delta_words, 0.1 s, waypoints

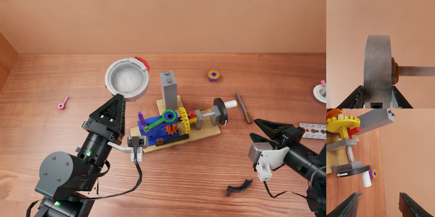R 206 526 227, -53 35 77, 10 -88 47, 41. L -123 417 255, 39 -14 91, -8 98 18, 26. Camera 754, -5 87 49, 100 6 0

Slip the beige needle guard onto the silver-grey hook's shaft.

R right 34 down 28 near 7 tipnear 12 cw 9 tipleft 2 close 1 L left 1 up 5 near 1 tipaway 1 close 26
